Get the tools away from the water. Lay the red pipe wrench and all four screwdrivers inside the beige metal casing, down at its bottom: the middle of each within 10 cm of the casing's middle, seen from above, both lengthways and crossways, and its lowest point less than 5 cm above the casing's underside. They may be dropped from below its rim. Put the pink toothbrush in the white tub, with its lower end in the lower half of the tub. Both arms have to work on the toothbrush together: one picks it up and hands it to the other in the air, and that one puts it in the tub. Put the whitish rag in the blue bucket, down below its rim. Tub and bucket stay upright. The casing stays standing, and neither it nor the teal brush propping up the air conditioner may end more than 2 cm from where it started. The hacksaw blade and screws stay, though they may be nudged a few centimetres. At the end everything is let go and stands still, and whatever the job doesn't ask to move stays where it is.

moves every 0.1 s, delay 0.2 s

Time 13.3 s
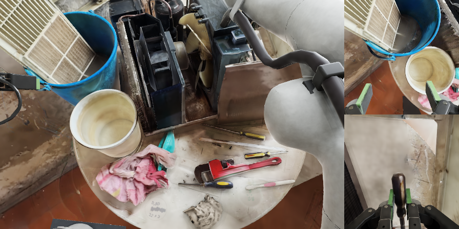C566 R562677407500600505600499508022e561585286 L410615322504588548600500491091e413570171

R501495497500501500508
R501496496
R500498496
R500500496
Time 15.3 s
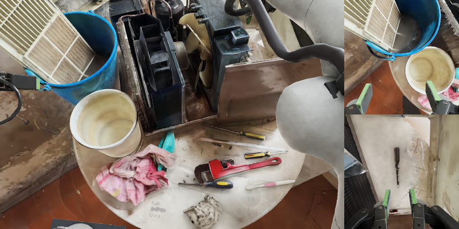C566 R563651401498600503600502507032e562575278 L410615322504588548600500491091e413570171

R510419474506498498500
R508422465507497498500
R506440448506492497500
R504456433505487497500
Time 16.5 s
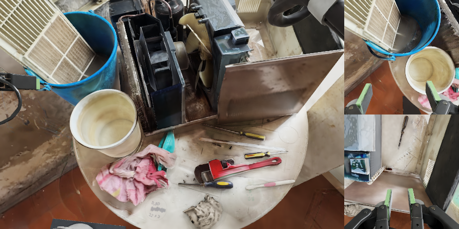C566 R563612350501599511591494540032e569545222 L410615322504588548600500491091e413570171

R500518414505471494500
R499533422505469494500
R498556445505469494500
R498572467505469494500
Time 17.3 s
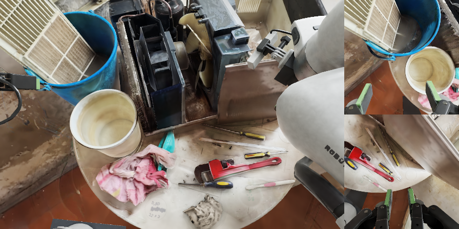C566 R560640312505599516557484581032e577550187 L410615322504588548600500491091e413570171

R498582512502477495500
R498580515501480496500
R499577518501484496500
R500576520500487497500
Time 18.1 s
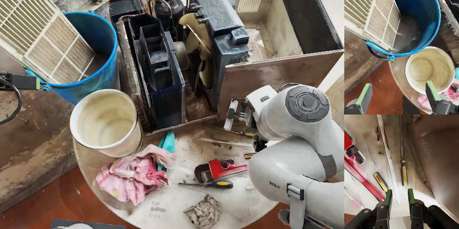C566 R557686311504598520527480594032e571544217 L410615322504588548600500491091e413570171

R505533525
R504518524
R504508523
R505502521
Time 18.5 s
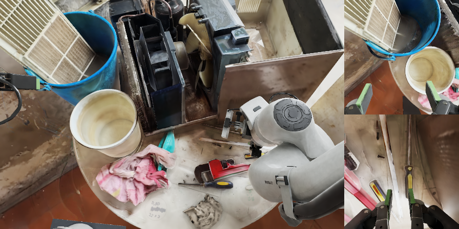C566 R557699312505598518525481595032e567546233 L410615322504588548600500491091e413570171

R505499520
R505499518
R504500515
R503502510
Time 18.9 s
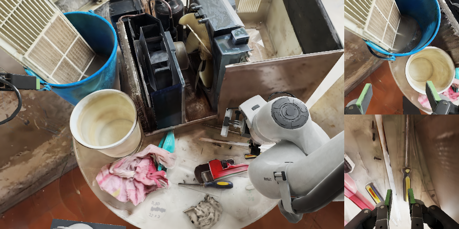C566 R558699315505598519525480595032e566547237 L410615322504588548600500491091e413570171

R502503505
R500502502
hold
hold
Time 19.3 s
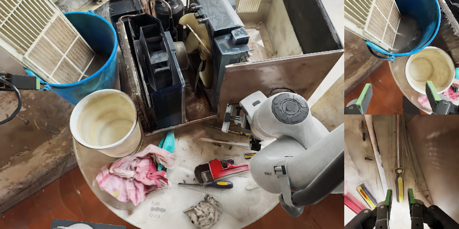C566 R559699318506598520525480595032e566547239 L410615322504588548600500491091e413570171

R499498499
R499498499
R499498499
R499498499
R499498499
R499498499
R499498499
R500498499
R500498498
R500499498
R500499498
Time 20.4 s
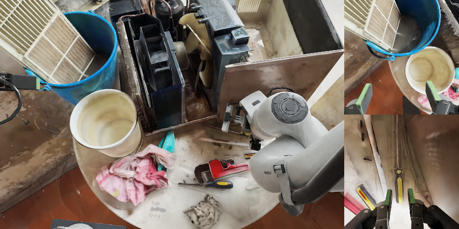C566 R559699318505598520525479595032e566548239 L410615322504588548600500491091e413570171

R500500497
R500500497
R500500497
R500500498
hold
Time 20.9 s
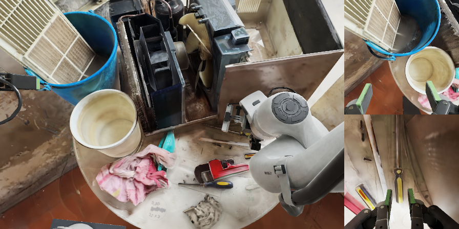C566 R559699318505598520525479595032e566547239 L410615322504588548600500491091e413570171

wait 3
R501509501
R501518502
R502525504
R502530506
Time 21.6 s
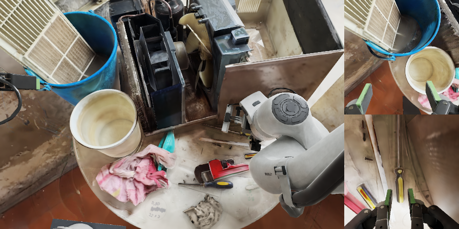C566 R559700317506598520524479595032e566548240 L410615322504588548600500491091e413570171

R501530509
R500529512
R500526513
R500525513
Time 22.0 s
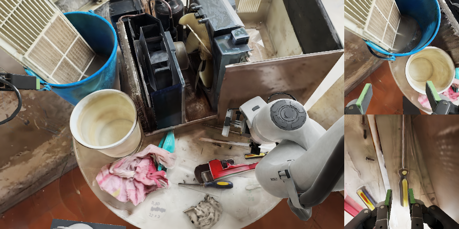C566 R559705316505598519525480595032e565550245 L410615322504588548600500491091e413570171

R501520512
R501515511
R501511509501500500469
R501509506500500500469
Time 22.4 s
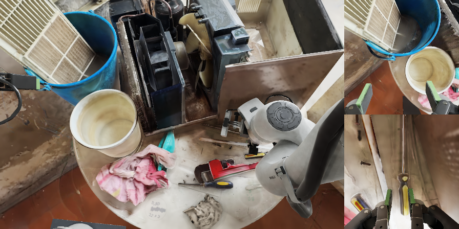C566 R559709318505598519525480595032e563552250 L410615322504588548600500491091e413570171

R500509504500500500472
R500510503500499500482
R500510503500499500482
R500510503500499500482
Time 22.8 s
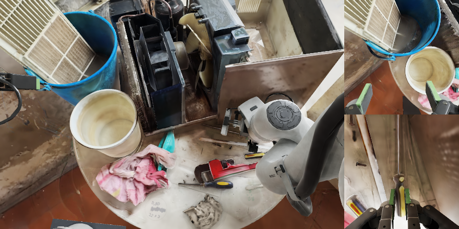C566 R559709319505598520525479594019e562553251 L410615322504588548600500491091e413570171

R500510503
R500510503
R500510503
R500510503
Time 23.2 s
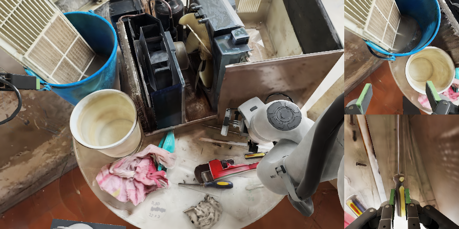C566 R559709319505598521525479595019e562553251 L410615322504588548600500491091e413570171

R500500500
R500490497
R501476491
R502463485
R505451478
R507444472
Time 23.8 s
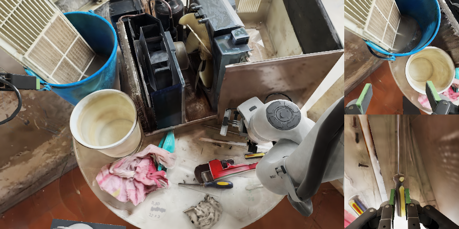C566 R558707318505598520525479595019e564551247 L410615322504588548600500491091e413570171

R506456475
R505470480
R504483486
R504492492
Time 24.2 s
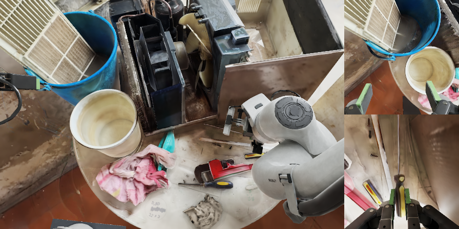C566 R559695313505598521525479594019e568546232 L410615322504588548600500491091e413570171

R504497495
R504498497
R503498499
R502498499
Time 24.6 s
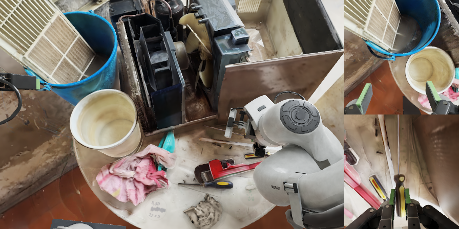C566 R559693311505598521525479594019e569545227 L410615322504588548600500491091e413570171

R501498500
hold
hold
hold
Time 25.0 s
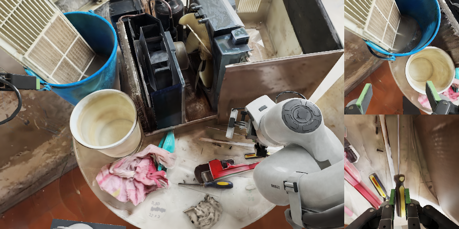C566 R560693311505598520524479595019e569545226 L410615322504588548600500491091e413570171

hold
hold
R500484499
R501468498
R500442497
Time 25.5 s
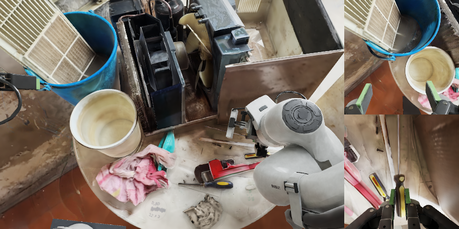C566 R560693311505598520524479595019e570544222 L410615322504588548600500491091e413570171

R499421496
R498406495
R499399494
R499399492
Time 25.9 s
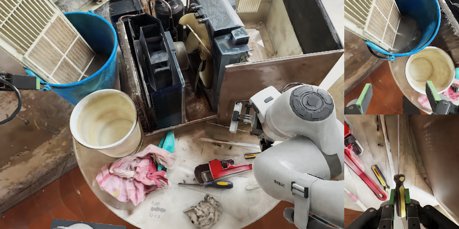C566 R561679310507598518525481595019e573545209 L410615322504588548600500491091e413570171

R499401493
R499403494
R499404496
R499405498
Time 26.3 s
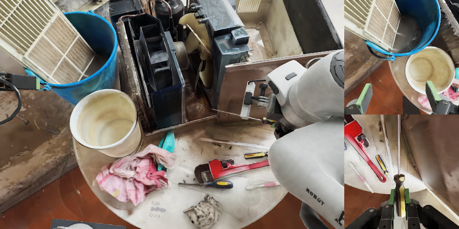C566 R562647307506598520525479595019e581553181 L410615322504588548600500491091e413570171

R499405501500501500490
R502410516499507502490
R505414532499513503490
R510435559498523505490
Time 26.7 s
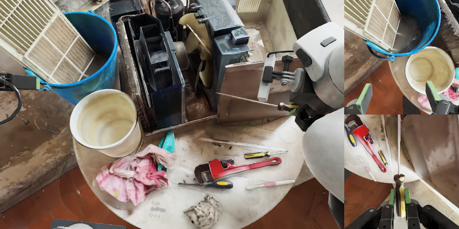C566 R563618305505598522525478594019e583557174 L410615322504588548600500491091e413570171

R514454581497532506490
R516478600495539508490
R516494611494542508490
R512506617495544508490
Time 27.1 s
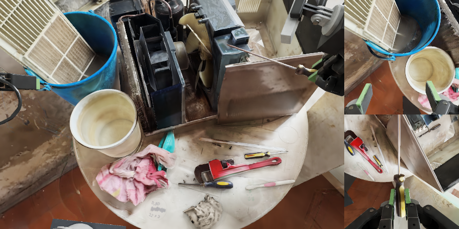C566 R565600317502597523548479585019e579552184 L410615322504588548600500491091e413570171

R509512620496545508490
R504517620498545508490
R501520618498545508490
R499526616498544508490
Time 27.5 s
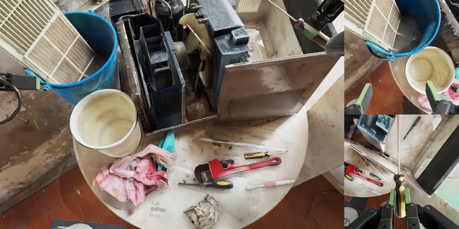C566 R568601344500598518580489560019e572545211 L410615322504588548600500491091e413570171

R499531614498543507490
R500550597496537504490
R502567581493531502490
R503583554490521500490
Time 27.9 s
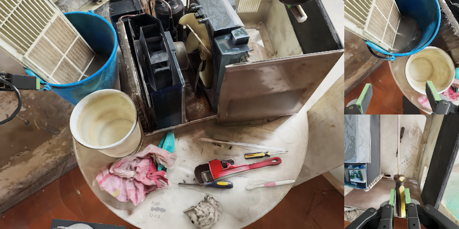C566 R567609370497599516597499525019e567548238 L410615322504588548600500491091e413570171

R505591535489514498490
R505591522491509497490
R504589516493507497490
R503585513496505497490
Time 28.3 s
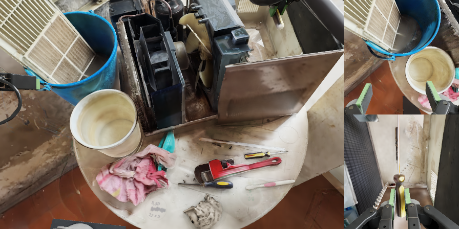C566 R566633379497600504599502511019e564555256 L410615322504588548600500491091e413570171

R502584510498505497490
R501582508500504498490
R501580507501504498490
R501568506501504498490
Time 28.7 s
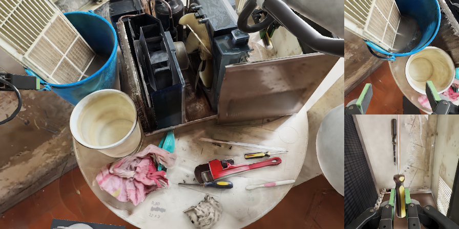C566 R566656381498600499600502509019e563561264 L410615322504588548600500491091e413570171

R502557506501504498490
R502538507501503498490
R503523507501503498490
R503514507502503498516
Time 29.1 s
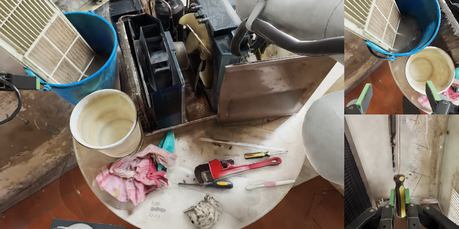C566 R566673380499600498600501509019e562564268 L410615322504588548600500491091e413570171

R503510507502503498516
R503510507502503498516
R503510506501503498507
R503510505501503499500
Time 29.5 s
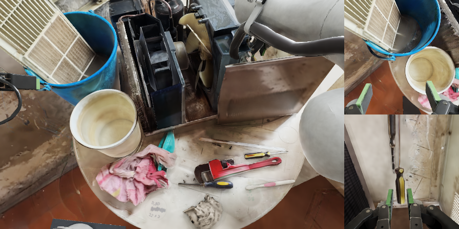C566 R566673381499600499600501509035e562565269 L410615322504588548600500491091e413570171

R503509503
R502507502
R501503501
hold
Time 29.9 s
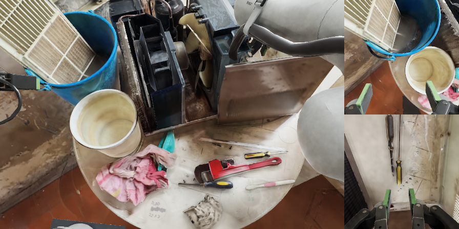C566 R566676382499600500600501506035e562566270 L410615322504588548600500491091e413570171

R500498500
R500497500
R500497500
R501497500
R501497500
R501498500
R501498500
R501498499
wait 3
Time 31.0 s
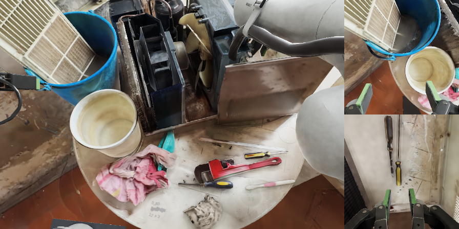C566 R566676382500600500600500506035e562566271 L410615322504588548600500491091e413570171

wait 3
R501484499
R501467499
R502442499
R502422499
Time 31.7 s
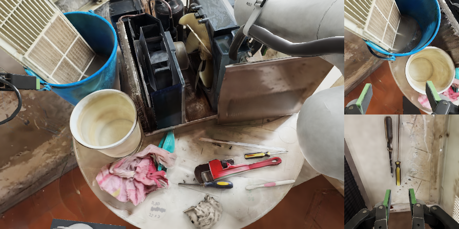C566 R567674382500600500600500506035e562565269 L410615322504588548600500491091e413570171

R502410498501500500500
R502406498503500500500
R502407496505500500500
R501410495507500500500
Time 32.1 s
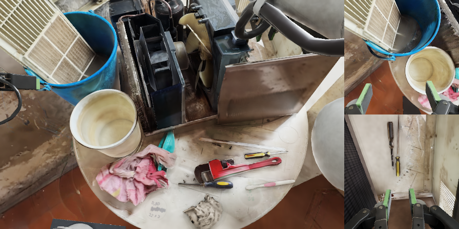C566 R567649382500600502600500506035e564560263 L410615322504588548600500491091e413570171

R497416483507497501500
R494421471507493501500
R487443447504486501500
R481463427501479500500
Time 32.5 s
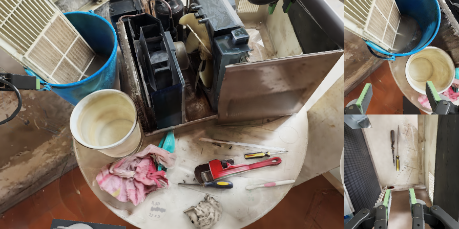C566 R568624380500600509600500507035e565554253 L410615322504588548600500491091e413570171

R476484411498475500500
R475496402496472499500
R475502399496471499500
R476503398496471500500
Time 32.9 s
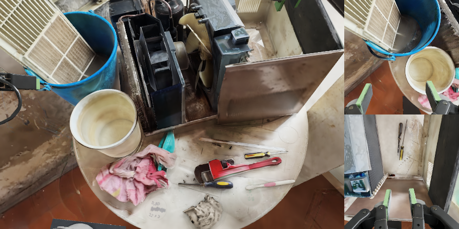C566 R562609360498600509597499526035e567547233 L410615322504588548600500491091e413570171

R477503398497471500500
R477503399497471500500
R477510401497469500500
R476517403497468500500
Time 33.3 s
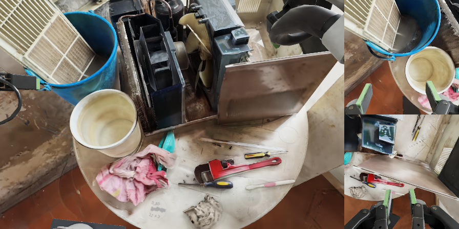C566 R555608332498600503587500550035e570545210 L410615322504588548600500491091e413570171

R476534411497467501500
R476547417497466501500
R477564431496466501500
R478575442496467501500
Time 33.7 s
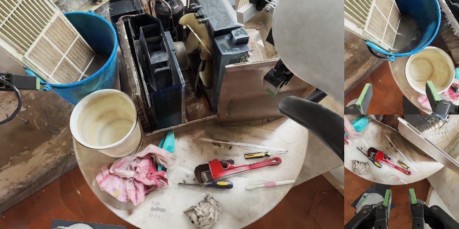C566 R547614305500600498568502573035e575548191 L410615322504588548600500491091e413570171

R478584456497468502500
R479589465498469502500
R479590470498470502500
R479589472498471502500
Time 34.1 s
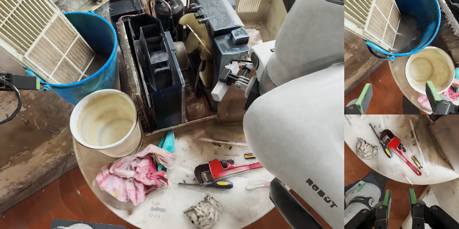C566 R541637289503600492544506590035e580552182 L410615322504588548600500491091e413570171

R480587475498474502500
R482585479497476502500
R484583484497480502500
R486582489497484502500
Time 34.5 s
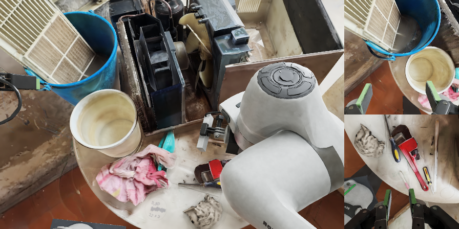C566 R537663280505599491520508598035e581550187 L410615322504588548600500491091e413570171

R489579494498488502500
R491577497498491501500
R493565500498494501500
R494555502498496501500
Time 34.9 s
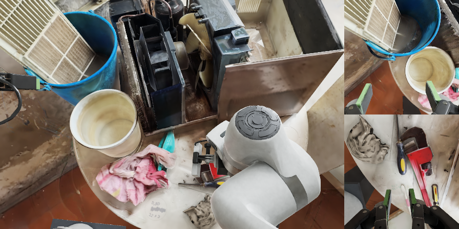C566 R534685277505599491508508599035e576546200 L410615322504588548600500491091e413570171

R495536504498497501500
R495522504
R494510506
R493503507
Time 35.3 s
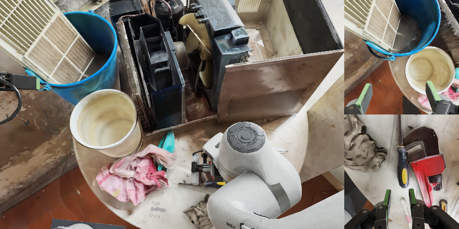C566 R535698275507599489506510599035e568544214 L410615322504588548600500491091e413570171

R493501507
R494501506
R495502505
R497502503
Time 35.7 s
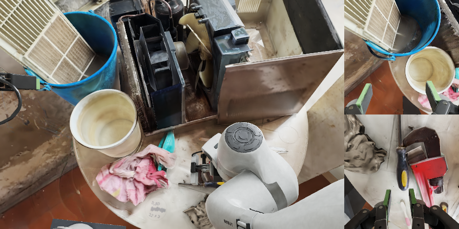C566 R534698276506599490505510599035e566544217 L410615322504588548600500491091e413570171

R498502502
hold
hold
hold
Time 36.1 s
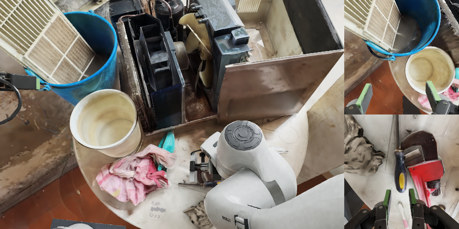C566 R533699277505599490504510599035e566544218 L410615322504588548600500491091e413570171

hold
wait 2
R502508497
R503516495
R504522493
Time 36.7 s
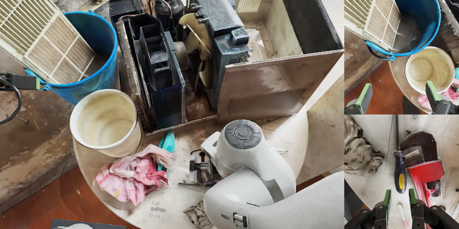C566 R533699277505599489505510599035e565544220 L410615322504588548600500491091e413570171

R505526492
R504525492
R503523494
R503521495
